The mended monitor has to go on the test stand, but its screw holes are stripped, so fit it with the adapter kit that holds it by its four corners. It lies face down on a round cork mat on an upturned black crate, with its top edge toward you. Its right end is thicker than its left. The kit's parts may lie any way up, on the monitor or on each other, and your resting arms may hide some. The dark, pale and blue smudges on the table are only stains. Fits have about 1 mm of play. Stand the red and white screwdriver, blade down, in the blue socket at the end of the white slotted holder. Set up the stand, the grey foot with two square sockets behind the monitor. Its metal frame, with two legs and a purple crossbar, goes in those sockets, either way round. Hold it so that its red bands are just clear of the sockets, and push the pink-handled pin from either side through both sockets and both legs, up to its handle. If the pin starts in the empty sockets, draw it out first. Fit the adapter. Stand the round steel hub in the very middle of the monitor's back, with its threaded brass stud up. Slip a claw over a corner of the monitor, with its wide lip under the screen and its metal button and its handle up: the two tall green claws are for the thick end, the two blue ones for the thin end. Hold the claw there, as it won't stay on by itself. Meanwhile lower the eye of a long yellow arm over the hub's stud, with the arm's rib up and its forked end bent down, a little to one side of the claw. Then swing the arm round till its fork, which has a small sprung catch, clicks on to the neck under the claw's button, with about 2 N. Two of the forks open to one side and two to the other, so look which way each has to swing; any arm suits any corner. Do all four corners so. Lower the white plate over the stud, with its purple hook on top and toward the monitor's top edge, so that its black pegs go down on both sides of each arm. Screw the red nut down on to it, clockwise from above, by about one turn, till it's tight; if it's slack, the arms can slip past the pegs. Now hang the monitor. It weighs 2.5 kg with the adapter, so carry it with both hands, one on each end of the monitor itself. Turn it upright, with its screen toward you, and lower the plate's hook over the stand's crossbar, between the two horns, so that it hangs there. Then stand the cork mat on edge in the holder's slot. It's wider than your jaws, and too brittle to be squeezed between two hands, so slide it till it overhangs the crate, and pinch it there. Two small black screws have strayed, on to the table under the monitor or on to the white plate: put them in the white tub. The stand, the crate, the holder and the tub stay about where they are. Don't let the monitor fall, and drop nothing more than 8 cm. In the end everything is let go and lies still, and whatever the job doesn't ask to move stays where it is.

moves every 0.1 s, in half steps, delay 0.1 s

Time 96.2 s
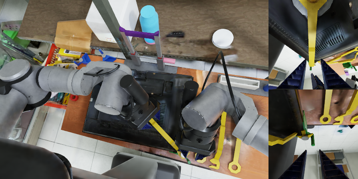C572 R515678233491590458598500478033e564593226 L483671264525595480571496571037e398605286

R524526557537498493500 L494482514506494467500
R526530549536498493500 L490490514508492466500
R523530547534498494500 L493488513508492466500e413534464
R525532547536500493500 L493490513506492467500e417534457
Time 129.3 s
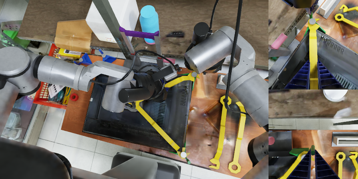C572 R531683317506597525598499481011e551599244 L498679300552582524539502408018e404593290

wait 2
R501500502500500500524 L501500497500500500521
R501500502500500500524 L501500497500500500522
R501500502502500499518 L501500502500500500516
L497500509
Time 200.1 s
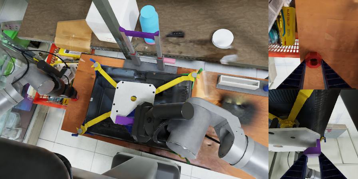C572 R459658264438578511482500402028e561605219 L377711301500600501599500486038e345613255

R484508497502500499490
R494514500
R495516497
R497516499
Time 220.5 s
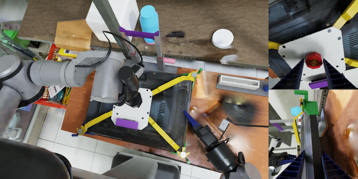C572 R512692276449508586504600494040e523637186 L461673285502600501591498458050e397601288

L501498497497400499500
L501500497497402499500e487506498
L501500497497402499500e487502500
L498498501498402501500
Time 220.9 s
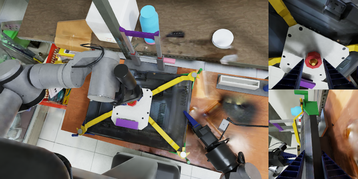C572 R512692276449508586504600494040e523637186 L461674284502600500594498535050e394605286

L499498498496400499500
L501498497497400497500
L501498496497400499500
L503498495496402499500e497506497
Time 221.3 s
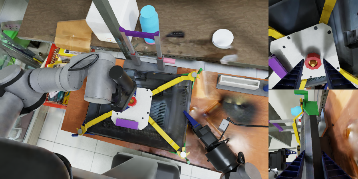C572 R512692276449508586504600494040e523637186 L461673285502600501542499591050e393609285

L503498497497402499500e497502499
L498498501500402500500
L501500496497402499500
L503500495497446499500
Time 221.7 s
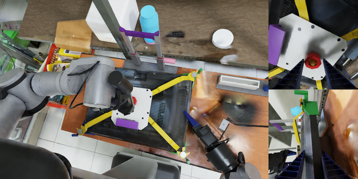C572 R512692276449508586504600494040e523637186 L461673285502600501465500594050e393611283

L501498497497490499500e499494504
Le496488508
hold
hold
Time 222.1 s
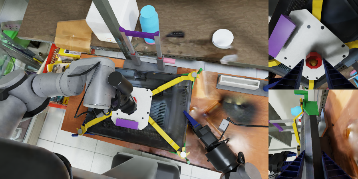C572 R512692276449508586504600494040e523637186 L461673284503600500452501588050e393612282

hold
L500500500500500500460
L498500501500500500460
L500500500500500500464e497480511
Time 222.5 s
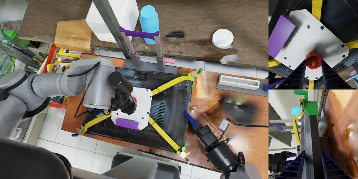C572 R512692276449508586504600494040e523637186 L461673284503600500452501588038e393612283

L500500500500500500464e497482511
L501500502503544501464
L500502500502588499490
L500502500502598499490
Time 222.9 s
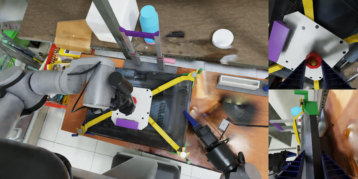C572 R512692276449508586504600494040e523637186 L461673284502600500475501597038e392609284

L500500500502596499490
L500500500503596501490
L500502500503596501490
L500502500502596499490
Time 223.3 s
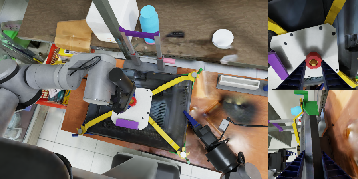C572 R512692276449508586504600494040e523637186 L461674284502600500549499587038e392603287

L500502500502596499490
L500502500502596499490
L498500501503596501490
L498500501503594501490
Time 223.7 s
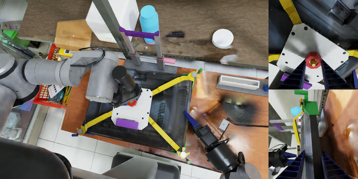C572 R512692276449508586504600494040e523637186 L461674284503600501596497529038e394599289

L500502500501596502490
L500502500501596502490
L498502501502594499490e509492501
L498500501502596499490e506496500
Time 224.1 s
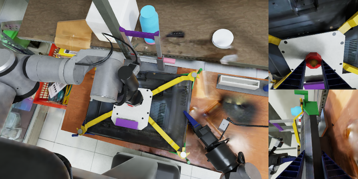C572 R512692276449508586504600494040e523637186 L461674284503600500590498455038e397595290

L497500499503596501490
L498502501503596501490
L498502501503596501490
L498500501502552499490
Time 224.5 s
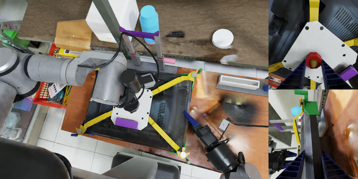C572 R512692276449508586504600494040e523637186 L461674284503600500534499406038e399594291

L498500501500508500490e498502501
Le497504499
hold
hold
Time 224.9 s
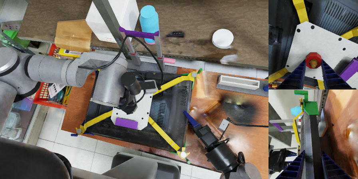C572 R512692276449508586504600494040e523637186 L461674284503600500521500402038e399594291

hold
hold
hold
hold
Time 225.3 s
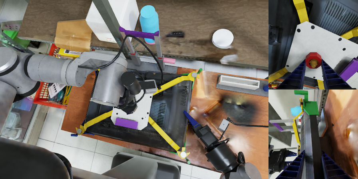C572 R512692276449508586504600494040e523637186 L461674284503600500521499402038e399594291

hold
L498500501502546499490
L498500501503592501490
L500500500503558501490
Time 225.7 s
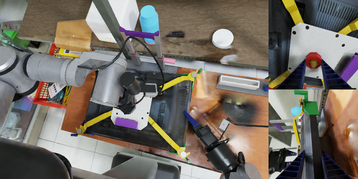C572 R512692276449508586504600494040e523637186 L461674284503600500498500400038e399593291

L500500500502514499462
L502500499500504500462
L502500499500504500462
hold
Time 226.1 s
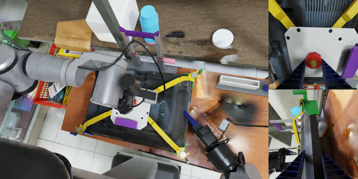C572 R512692276449508586504600494040e523637186 L461674285502600500483500402039e399592291

hold
hold
L500500500500500500514
L500500500500498500512
L502468499500498500510
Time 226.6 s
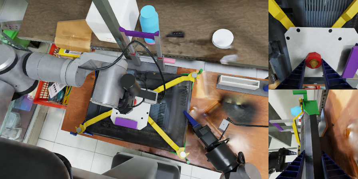C572 R512692276449508586504600494040e523637186 L461674285502600500482500402044e399591291

L501438497499500498500
L528436502495488489500
L547450498486476483500
L560464498483472480500
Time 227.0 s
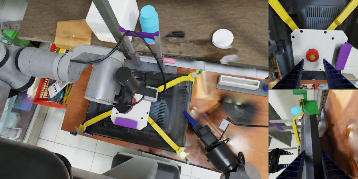C572 R512692276449508586504600494040e523637186 L464664284507600496486497401050e399588292

L562472497483470480500
L561476496481470481500
L562476497481470479500e502526493
L562478497481470479500e502530493
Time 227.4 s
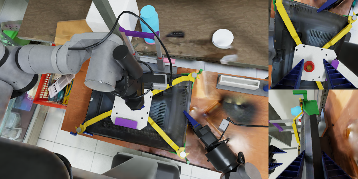C572 R512692276449508586504600494040e523637186 L477658283523597487505486401050e400589292

L561478496479470479500
L560476496479470479500
L556476497481470481500
L541476498481472481500
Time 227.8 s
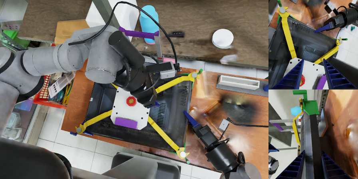C572 R512692276449508586504600494040e523637186 L490653281540589481522470407050e399594290

L527476500481472479500
L507476502481470479500
L494474502481472479500
L476474503481472479500
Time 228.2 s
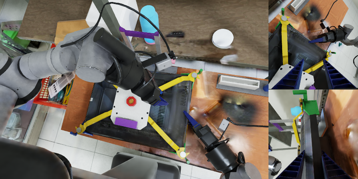C572 R512692276449508586504600494040e523637186 L495648281558579480534454418050e392599289

L462474506481472479500
L445474507483474480500
L437474507483476480500e402530453
L453484504488484487500e432524463
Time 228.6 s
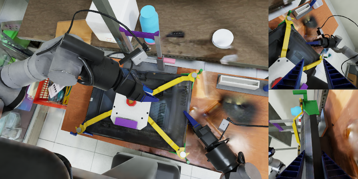C572 R512692276449508586504600494040e523637186 L486643283573567483540439431050e374604283

L451486505490486488500
L440480508490482487500
L430484511488480487500
L459488504491488492500
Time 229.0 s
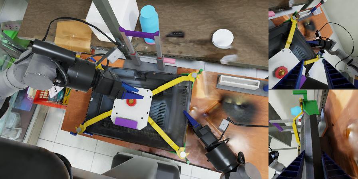C572 R512692276449508586504600494040e523637186 L475639284580558487541430441050e359607274

L458490505491488492500
L442482508490484487500
L428486512488480487500
L456492507491488492500e462502451
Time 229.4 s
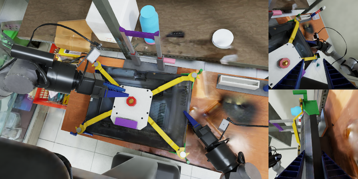C572 R512692276449508586504600494040e523637186 L464636285586551492540424450050e346605264

L454492508491488492500e467502447
L440486508490482487500
L428490512488478487500
L430490509488478487500
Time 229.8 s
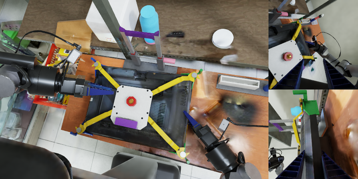C572 R512692276449508586504600494040e523637186 L453634286590543498538417459050e337604251

L428492512487478485500
L434494510488480487500
L431498513486478488500
L428498512487476485500
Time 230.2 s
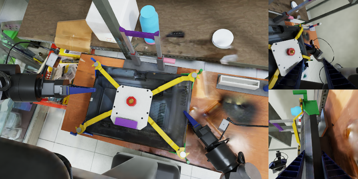C572 R512692276449508586504600494040e523637186 L439631288594533508534411470050e332603235

L437500511488478489500
L436502509488478489500
L430502509487476485500e514518422
L440506510488478489500e514516439
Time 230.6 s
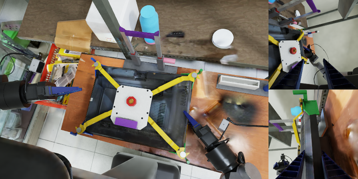C572 R512692276449508586504600494040e523637186 L426631289595525520528406482050e332605219

L440506510488478489500
L432506509487474485500
L444508507488478489500
L445512507490478488500
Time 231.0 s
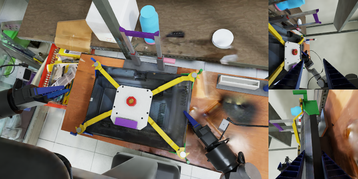C572 R512692276449508586504600494040e523637186 L414631291593518533521403494050e335607207

L435514508489474485500
L447516506488480489500
L453528504491480490500
L447540504490476488500
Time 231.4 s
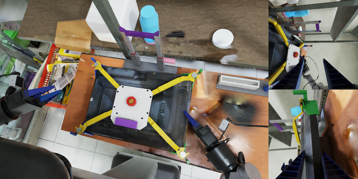C572 R512692276449508586504600494040e523637186 L404634292588513546513401502050e339609199

L453542502489478491500
L473550500494482494500e533528479
L482564497494484494500e541538483
L485570498494484494500
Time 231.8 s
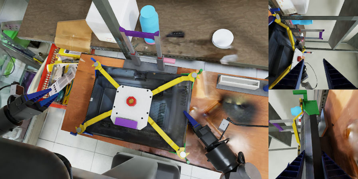C572 R512692276449508586504600494040e523637186 L396644291581510557507401508050e345613193

L488544502496490495500
L499546498497494497500
L508560498500494500500
L511572495498494501500
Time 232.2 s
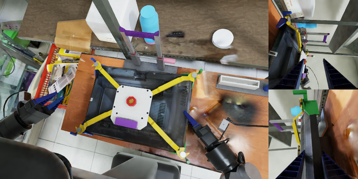C572 R512692276449508586504600494040e523637186 L395655291577510562505401509050e351619192

L506548498
L508546498499496498500
L513560496502496499500
L517572495498496501500
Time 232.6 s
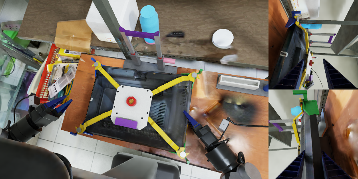C572 R512692276449508586504600494040e523637186 L398667290576510565506400508050e356624194

L508548500
L510546497500496500500
L511554496
L513554496498498501500
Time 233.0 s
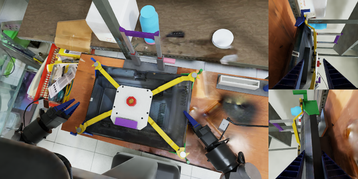C572 R512692276449508586504600494040e523637186 L401678289574510566507401507050e361629197

L508542500
L506528498
L504524499500496500500
L504524499
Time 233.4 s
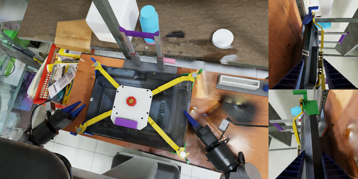C572 R512692276449508586504600494040e523637186 L403686289574511567508401507050e364632200

L504522499
L502516499
L502514499
L502514499
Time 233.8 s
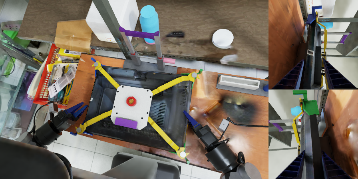C572 R512692276449508586504600494040e523637186 L404690288573511568508401507050e366634202

L502516499
L502516499
L500508500
hold
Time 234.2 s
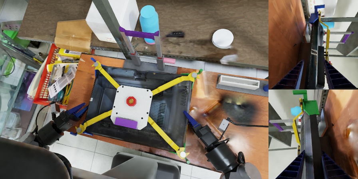C572 R512692276449508586504600494040e523637186 L404692288573511568508401507050e367635203

hold
hold
L512504511498498501506
L524504522500498500506
L521500519
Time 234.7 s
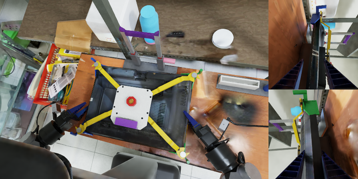C572 R512692276449508586504600494040e523637186 L406693289572511568508401508053e367635204

L515500516
L515504516
L518502517
L510500512
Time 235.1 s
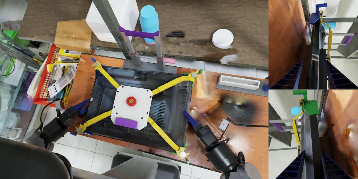C572 R512692276449508586504600494040e523637186 L410693293572511568508401507055e369637205

L509500508
L509502510
L512500513e492498507
L510500512e490498507
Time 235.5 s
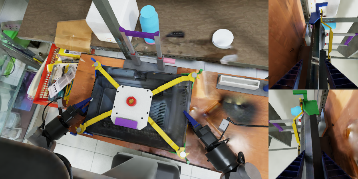C572 R512692276449508586504600494040e523637186 L412694295572511569508401507055e370637207

L511504507
L507502508
L502502506
hold
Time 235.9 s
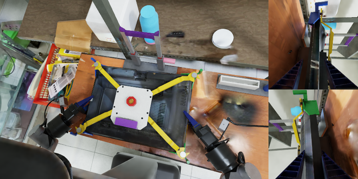C572 R512692276449508586504600494040e523637186 L413694296572510568508401507055e369637208

hold
hold
L500500500498500501460
L500500500498500501460
L499498498500500500460
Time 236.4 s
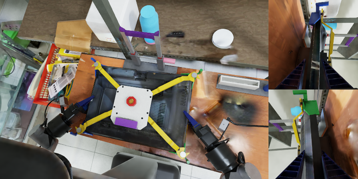C572 R512692276449508586504600494040e523637186 L413694297572511568508401507037e369637208

L497502499500500500469
L497502499500500500469
L497502499498500501469
hold
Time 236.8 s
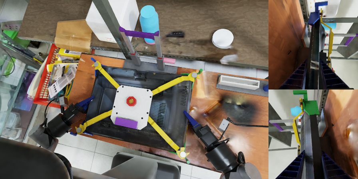C572 R512692276449508586504600494040e523637186 L414693297572510568508401507032e369637208

hold
hold
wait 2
R500480500 L500482500
R500460500 L500460500
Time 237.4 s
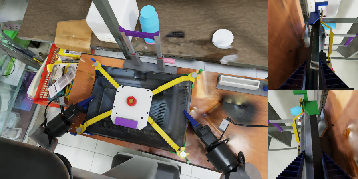C572 R512692276449508586504600493040e523637185 L413693296572511568508401508032e368637207

R500442500498500501490 L501440502498500501490
R504428507494500502462 L507426508496502499471
R504426511489500505462 L508424512487502500473
R504430513485500507462 L509428516484502503474
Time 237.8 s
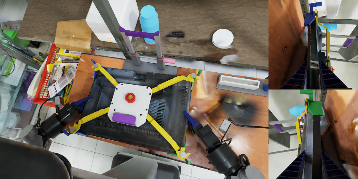C572 R511685275449516585503599483039e523633175 L413686296571519567510402517028e362631200

R504436513483500505490 L509434516482504503474
R504436513483502505490 L511436515480504504490
R504438513481502506490 L511438515480502504490
R504440513481500506490 L511440515480502504490
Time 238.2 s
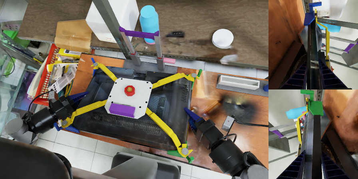C572 R512677276449529581498594465038e530625167 L413677297571534561514408535027e347620201

R504442513481500506490 L511444515480504504490
R504446513481500506490 L510446518481504506490
R505448515481500506490 L510448520481504506490
R503448518480500504490 L510452520481504506490
